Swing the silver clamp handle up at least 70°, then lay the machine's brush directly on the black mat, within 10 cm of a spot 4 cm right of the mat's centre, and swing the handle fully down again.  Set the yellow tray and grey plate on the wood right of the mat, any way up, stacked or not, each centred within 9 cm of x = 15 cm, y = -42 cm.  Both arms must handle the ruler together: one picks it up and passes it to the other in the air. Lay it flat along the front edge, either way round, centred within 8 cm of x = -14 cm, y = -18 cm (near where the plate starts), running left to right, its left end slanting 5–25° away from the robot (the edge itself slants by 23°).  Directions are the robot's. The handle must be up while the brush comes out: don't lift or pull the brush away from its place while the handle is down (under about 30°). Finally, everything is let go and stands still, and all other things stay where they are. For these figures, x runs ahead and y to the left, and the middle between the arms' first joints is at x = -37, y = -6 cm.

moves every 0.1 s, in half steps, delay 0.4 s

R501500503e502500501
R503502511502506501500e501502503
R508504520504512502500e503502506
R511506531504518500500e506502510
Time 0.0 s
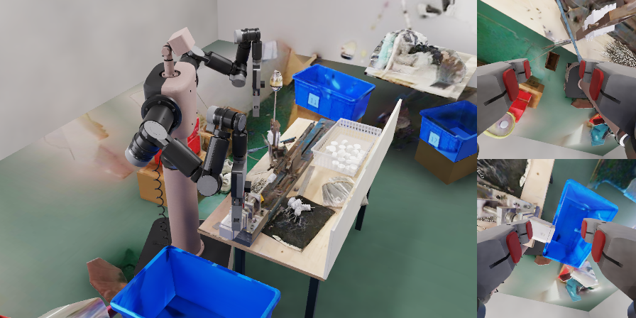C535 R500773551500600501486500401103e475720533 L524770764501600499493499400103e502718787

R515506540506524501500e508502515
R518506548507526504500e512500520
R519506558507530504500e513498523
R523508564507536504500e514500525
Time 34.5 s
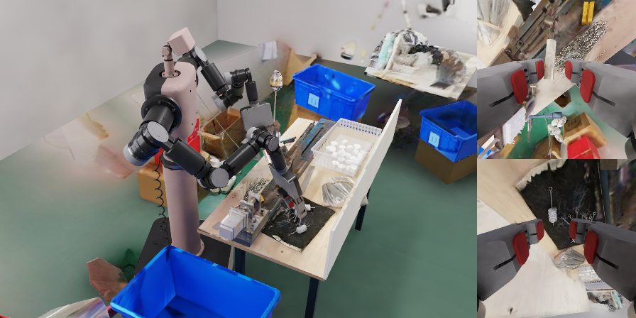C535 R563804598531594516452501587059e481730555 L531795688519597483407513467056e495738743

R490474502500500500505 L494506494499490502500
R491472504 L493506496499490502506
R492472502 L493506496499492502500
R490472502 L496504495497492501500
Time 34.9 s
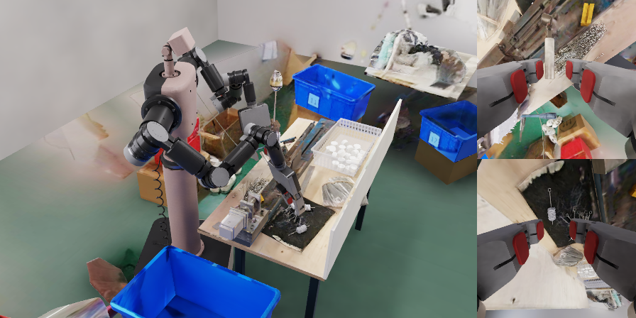C535 R561800598531594516452501588062e481728554 L529796687519597483408511461050e493740742

R490472502 L493504496496490503500
R492474502 L493506496498490504500
R494478503 L495504497499492502505
R496490503 L491508491496484503500
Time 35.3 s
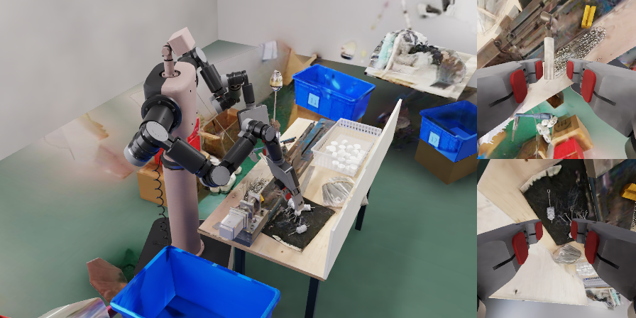C535 R559794599531594516452501587064e482726554 L528797686520597483411510455052e492741741

L485514485495474504505
L486514488495478504500
L487514486495480504500
L487516482495474504500
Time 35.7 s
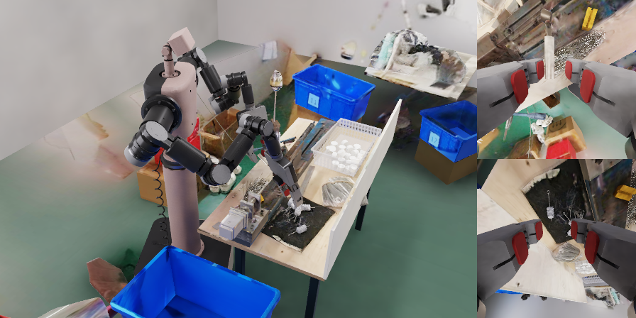C535 R558790599531594516452501588064e482725554 L526798685519597483416507447056e490743739

L488512485495478504500
L490512485495478504506
L491514479495474504500
L490514481495478504500e496504495
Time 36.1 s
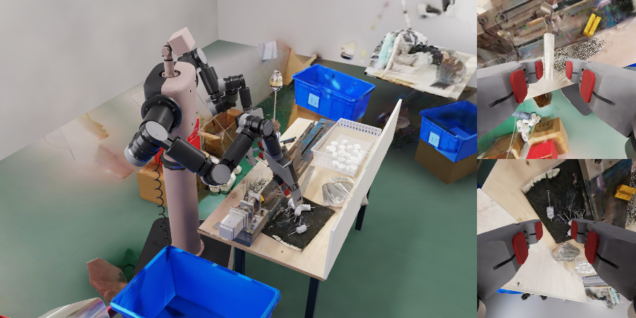C535 R558790599531594516452501588064e482725554 L524801682519597483427503432052e487745736

L491514482495480504500e498502499
L494514481495476504500
L493510478495478504500
L494510481496480503500
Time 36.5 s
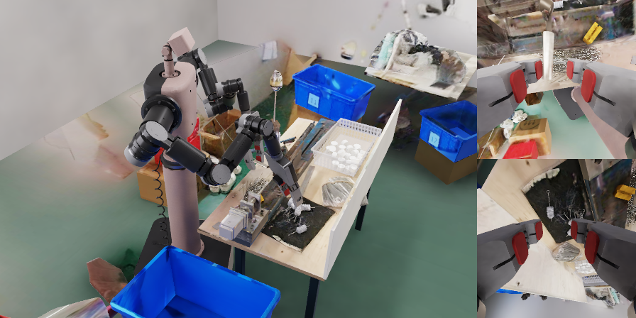C535 R558790599531594516452501588064e482725554 L521804678519597483440498420051e483747733

L497510480496480503506
L498510483495482504500
L497508485496484503506e504496500
L499506486498486504500e506494501
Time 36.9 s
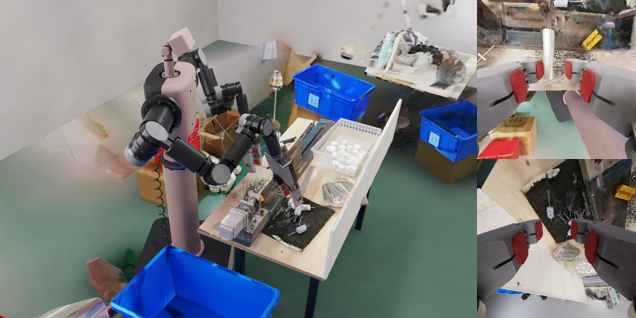C535 R558790599531594516452501588064e482725554 L520806674520597483454494411056e482747732

L501506489499488502500
L501504489496486503500
L499504488496488503500
L501504489499490502505
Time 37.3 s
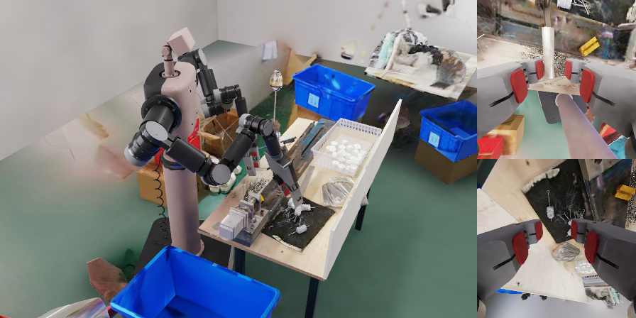C535 R558790599531594516452501588064e482725554 L520808671519597483465491407055e481747730

L500504491499492502500e508494502
L499504493497494501506e510496507
L502502496500494500500
L503502495499492502500
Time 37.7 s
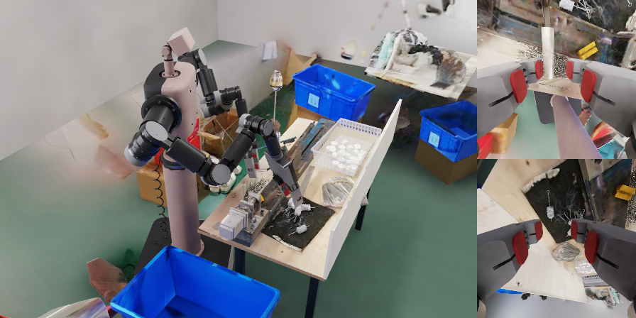C535 R558790599531594516452501588064e482725554 L520809669519597484474489404050e481746729

L501502494497494501500
L501502494499494502500
L500502496499494502505
L500500496
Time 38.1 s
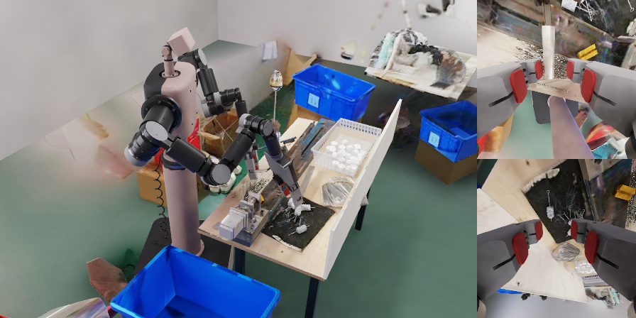C535 R558790599531594516452501588064e482725554 L520810667519597483479488403053e481746729

L500502496500496500505e509496505
L501502494500494500500e511494506
L505500496500496500500
L502502496499496502500
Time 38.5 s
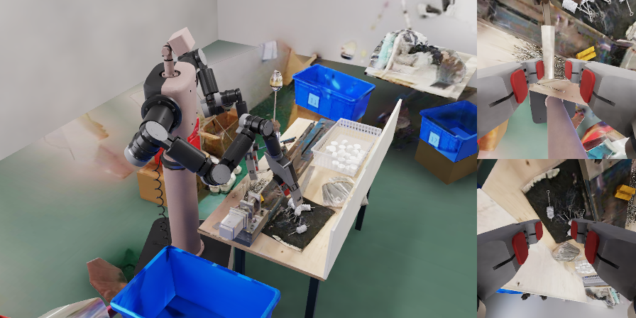C535 R558790599531594516452501588064e482725554 L520810666519597483482486403056e481745728

L500502496497494501500
L500502496497494501506
L500502496
L500500496500496500500
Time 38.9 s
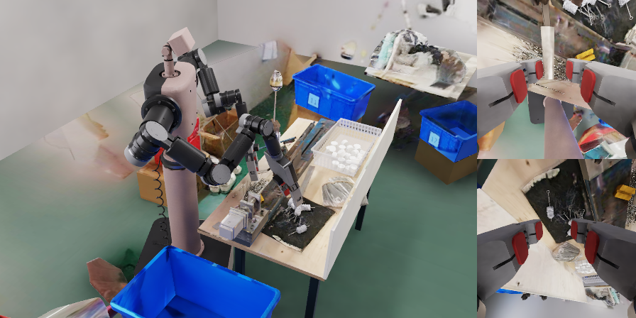C535 R558790599531594516452501588064e482725554 L521810665519597484486486402050e482744729

hold
hold
L501500498500500500508
hold
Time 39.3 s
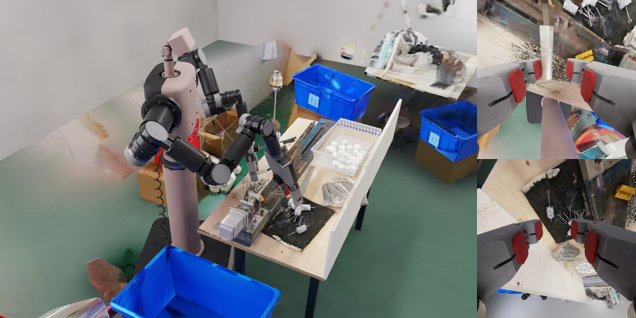C535 R558790599531594516452501588064e482725554 L521811665519597483490485402054e482744728

hold
hold
hold
L500502500500500500507
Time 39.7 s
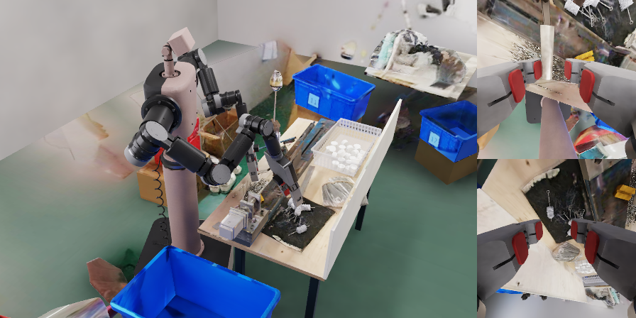C535 R558790599531594516452501588064e482725554 L521811664520597484490485402055e482744728

hold
hold
hold
hold
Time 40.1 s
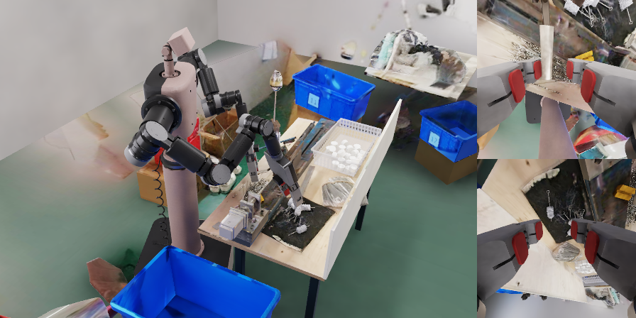C535 R558790599531594516452501588064e482725554 L521811665520597484490485402051e482744728

L501500503500500500505
hold
L500500500500500500505
hold
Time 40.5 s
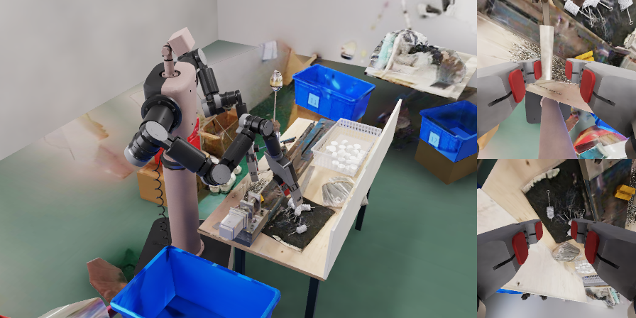C535 R558790599531594516452501588064e482725554 L521811664520597484490485402056e482744728

hold
hold
hold
L500500500500500500507
